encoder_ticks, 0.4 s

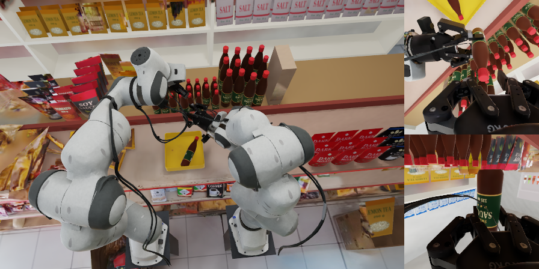R joints -43 -4 59 -156 149 111 -163, 503 22 270, 70 71 0, -71 70 0, 40. L joints -31 -18 11 -130 -11 134 37, 507 26 382, 27 -31 -91, 76 65 0, 45. Camera -161 -16 1234, 47 -3 -88, -8 -100 -1
1556,2006,2724,269,3741,3312,192,40,1692,1848,2174,564,1919,3570,2469,45

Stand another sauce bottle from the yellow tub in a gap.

1556,2006,2724,270,3741,3312,192,0,1687,1857,2175,557,1910,3589,2476,45
